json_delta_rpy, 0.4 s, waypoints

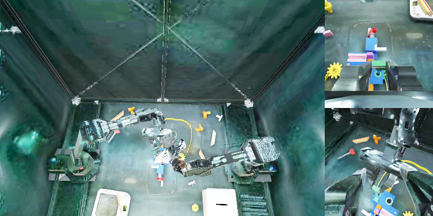R 60 9 308, 75 46 -48, 51 -86 -1, 49. L 67 32 168, -60 1 -80, 3 100 -1, 21. Camera -226 20 1231, 44 -2 -90, 1 -100 2

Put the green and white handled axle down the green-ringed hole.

{"right": {"position": {"x": -30.0, "y": -0.2, "z": -40.0}, "rotation": {"roll": -2.0, "pitch": 2.3, "yaw": -3.3}, "grip": 0.96}, "left": {"position": {"x": 1.4, "y": 1.4, "z": -6.7}, "rotation": {"roll": 1.2, "pitch": 0.7, "yaw": 0.3}, "grip": 0.00}}
